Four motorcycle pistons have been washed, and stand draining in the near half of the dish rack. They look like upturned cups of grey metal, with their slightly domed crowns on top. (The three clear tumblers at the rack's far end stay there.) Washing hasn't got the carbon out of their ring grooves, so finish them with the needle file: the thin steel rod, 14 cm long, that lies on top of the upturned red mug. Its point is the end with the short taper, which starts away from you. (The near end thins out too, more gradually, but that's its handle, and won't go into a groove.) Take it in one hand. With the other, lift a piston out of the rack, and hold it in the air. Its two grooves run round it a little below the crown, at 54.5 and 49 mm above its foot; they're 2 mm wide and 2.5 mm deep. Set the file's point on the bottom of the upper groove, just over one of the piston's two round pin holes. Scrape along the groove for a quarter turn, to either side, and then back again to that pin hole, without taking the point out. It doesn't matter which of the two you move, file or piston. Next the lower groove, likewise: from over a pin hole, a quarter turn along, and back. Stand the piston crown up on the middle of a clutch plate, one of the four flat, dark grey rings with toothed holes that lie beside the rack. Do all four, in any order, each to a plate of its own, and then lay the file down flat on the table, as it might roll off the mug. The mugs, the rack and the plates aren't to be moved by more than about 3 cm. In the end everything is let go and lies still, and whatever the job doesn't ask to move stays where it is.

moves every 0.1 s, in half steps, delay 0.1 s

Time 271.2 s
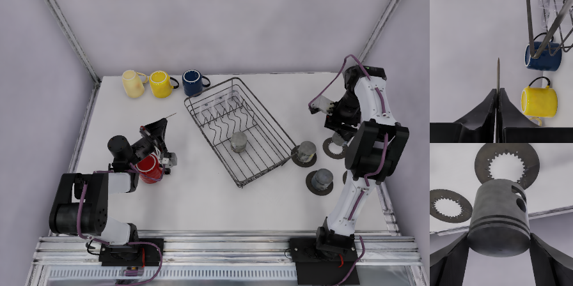C559 R607711382499600497533503594058 L453692386573501569508599490002

R505550498501522497490 L502506499
R505548496499518498490 L502508499
R506544495499516498490 L502506499
R507538497499514498490 L502506499
R506536495499514498490 L502504499
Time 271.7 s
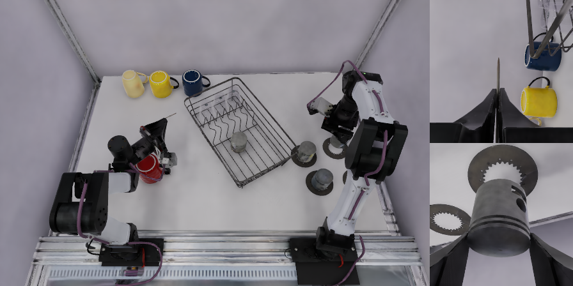C559 R607717383499600499541501591058 L453692386573501569508599489002

R506536493497514499490
R507538490497514499490
R507532490497512499490
R507526490497510499490
R507520490497508499490
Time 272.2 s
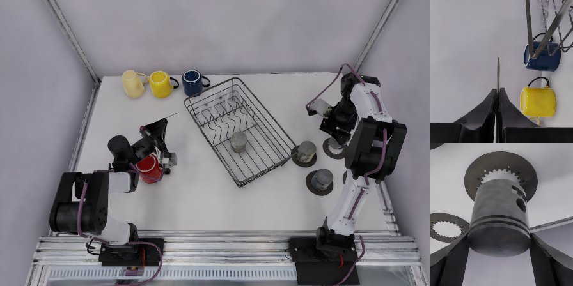C559 R607721383499600499545501589058 L453693386573502569508599489002

R507518490497508499490
R506518489497508499490
R506518489496508500490
R506514489496506500490
R506508493
